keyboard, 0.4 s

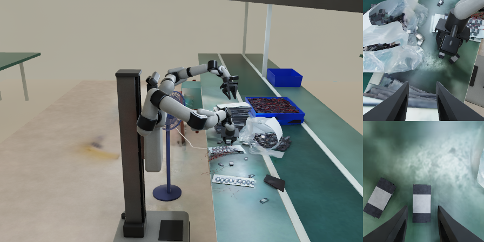R 283 820 1878, 1 88 47, 100 0 -3, 34. L 315 586 2028, 21 76 -61, -95 0 -32, 33. Base. Camera 834, 0 34 94, 100 0 0

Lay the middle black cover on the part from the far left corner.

R> d1 f1 s1 x20
